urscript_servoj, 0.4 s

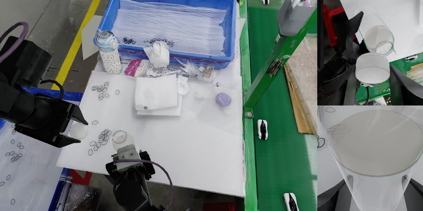R joints 56 104 24 64 26 2, 279 58 58, 84 48 -25, 51 -85 9, 60. L joints -6 79 86 -83 4 -88, 255 157 244, 23 -9 -97, 96 -12 24, 38. Camera 91 -73 728, 49 12 -87, 23 -97 0
servoj([0.9819, 1.8197, 0.4151, 1.1244, 0.4524, 0.0343]) # right
rq_move(80) # right
servoj([-0.0972, 1.3793, 1.5000, -1.4533, 0.0714, -1.5439]) # left
rq_move(144) # left

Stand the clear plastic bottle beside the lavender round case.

servoj([1.1864, 2.0625, 0.6305, 1.2874, 0.8806, 0.0946]) # right
rq_move(201) # right
servoj([-0.1471, 1.4159, 1.5043, -1.4517, 0.0469, -1.6622]) # left
rq_move(255) # left
